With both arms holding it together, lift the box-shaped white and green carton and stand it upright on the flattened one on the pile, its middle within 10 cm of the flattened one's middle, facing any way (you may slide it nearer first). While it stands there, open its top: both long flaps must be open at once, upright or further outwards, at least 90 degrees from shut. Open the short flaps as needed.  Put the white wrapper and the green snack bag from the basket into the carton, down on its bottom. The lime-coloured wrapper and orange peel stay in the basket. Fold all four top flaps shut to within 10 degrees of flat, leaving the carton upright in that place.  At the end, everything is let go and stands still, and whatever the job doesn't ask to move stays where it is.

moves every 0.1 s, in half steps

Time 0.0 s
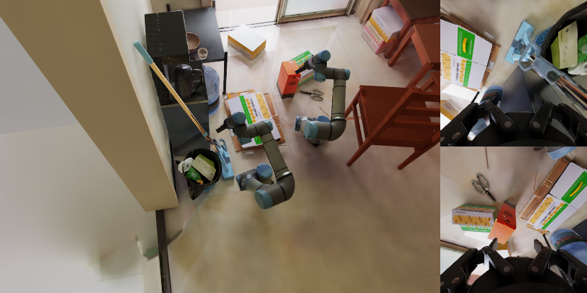C563 R645958647471588538422501438087 L502963526469589533424497435087

R519500521497500499500
R538500544496500501500
R570498581491502501500
R584498600489502502500
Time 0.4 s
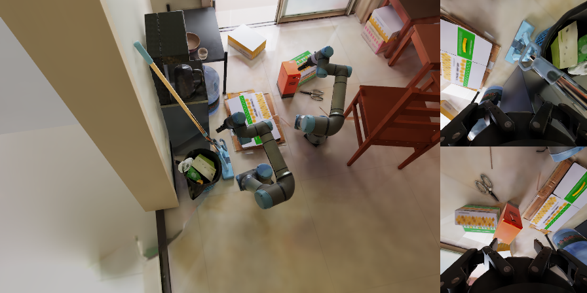C563 R653958656471589535421499438087 L502963526469589533424497435087

R600498616489502502500
R603500622489502502500
R606502622487502502500
R603504622487502502500
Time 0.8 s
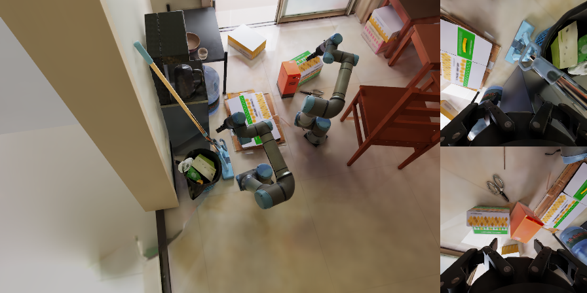C563 R671958678471591528421493440087 L502963526469589533424497435087

R593520606487502502500
R582536597487502502500
R565564575485502503500
R553580563485502503500
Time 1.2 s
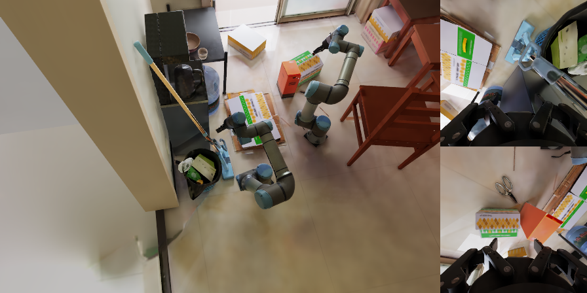C563 R684964693470593522420488441087 L502963526469589533424497435087

R535610539487504502500
R522630526488502500500
R510652508488502500500
R502658503489502502500
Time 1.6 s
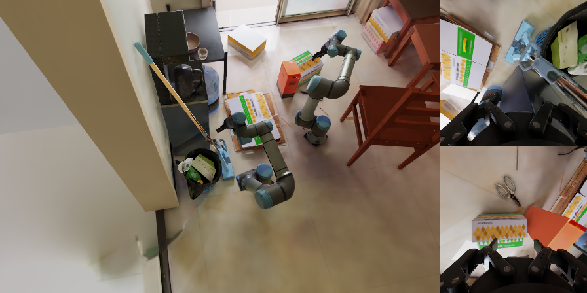C563 R689989698469594514419482444087 L502963526469589533424497435087

R500652500489502502500
R498640501491502501500
R500606500
R499580498
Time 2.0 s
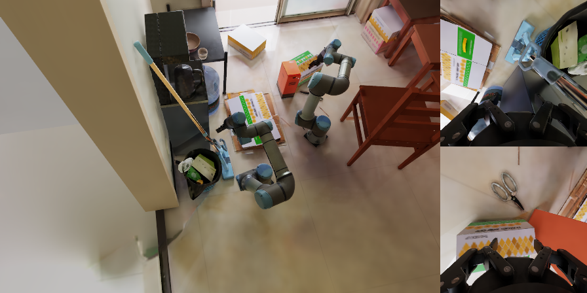C563 R689999698469595510419479446087 L502963526469589533424497435087

R500538500
R500518500
hold
hold
hold
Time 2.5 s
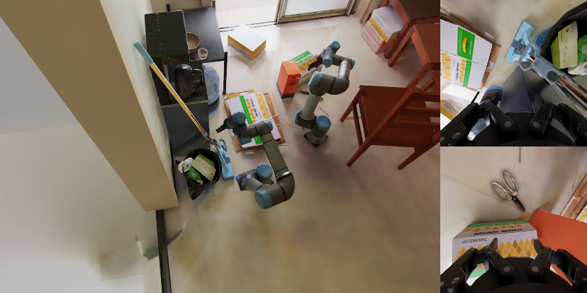C563 R689999698469595510419479446087 L502963526469589533424497435087

R500532500 L500500500500500500460
R500562500 L500500500500500500460
R502606499 L500500500500500500460
R502626499 L500500500500500500460
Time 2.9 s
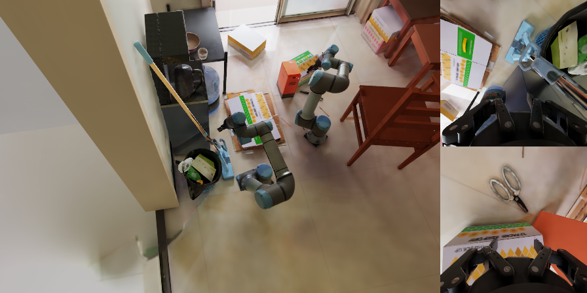C563 R689999698469595510419479446087 L502963526469589533424497435051

R502616499 L500500500500500500460
R498588501501500502500 L500500500500500500460
R492552513 L510502527499508503466
R484540523 L520506553502516506481
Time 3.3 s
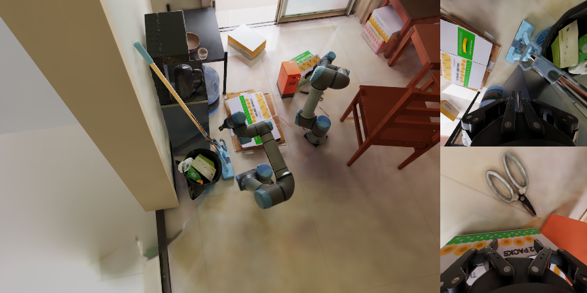C563 R689999698468594510419479446087 L503963527469589533423497436008

R475518542 L539512596502526511492
R470508553 L549516619502530511500
R465498563 L558518641500534512500
R463500564 L557518647502534513500
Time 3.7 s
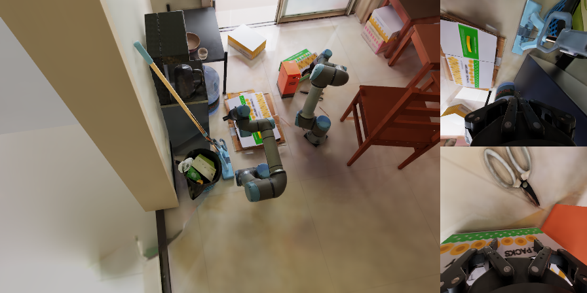C563 R683999708468594510419479446087 L512966550470586541412492453000

R462498566 L559518650503538515500
R461500561500502500500 L559518650503540515500
R456500557500508500500 L561520649501542516500
R452500555500514500500 L561518649502544518500
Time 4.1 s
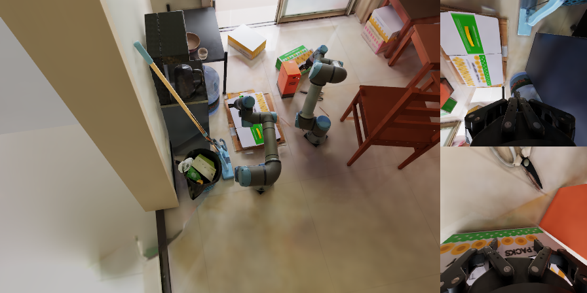C563 R676999719469594511417479448087 L523969577473583549404483476000

R448500555500516500500 L561522649504546517500
R449500554500516500500 L560524647504546517500
R454500551500516500500 L559530645504546517500
R460500548500514500500 L559534645503548519500
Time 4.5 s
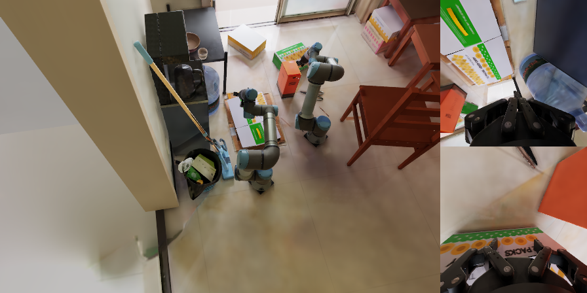C563 R668999728470594514412479457087 L533974604480579558404473503000

R485490514500508500500 L558542644503550519500
R507482481 L559544643502550518500
R524456470 L558550641502548518500
R523434485 L558554641502548518500
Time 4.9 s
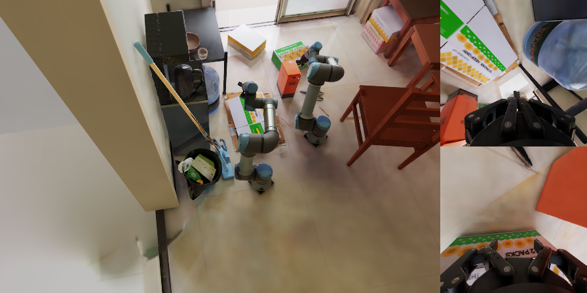C563 R668999727470594515411479459087 L544982629490577563413462531000

R527400501497512502500 L557560639503548519500
R533380507494524506500 L556562638504546517500
R541384523488544510500 L558566637504544517500
R545402533483554514500 L558566637503544515500
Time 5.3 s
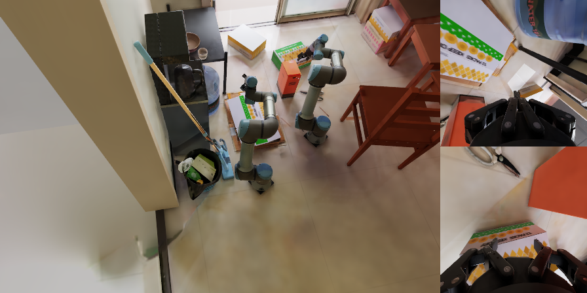C563 R673999728469594515408475471087 L553992651499575566427454551000

R552436557478566517500 L558568637503542515500
R555456574477570520500 L556566638503540515500
R568484604475576521500 L555568636503536515500
R576494620474580522500 L558568637502534513500
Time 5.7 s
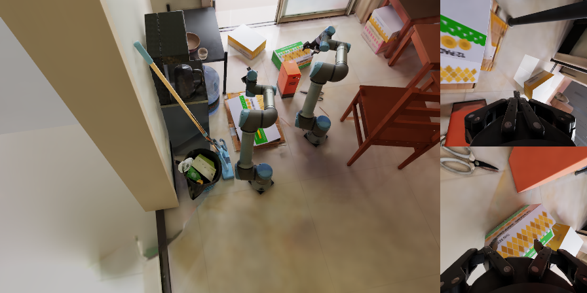C563 R685999743465592516410462522087 L564999678510574567450446567000

R582504633474580522500 L557570635500530512500
R582504633474578522500 L558570637502528511500
R575504623477572520500 L553564625500520507500
R571506613476570518500 L549560616501514504500
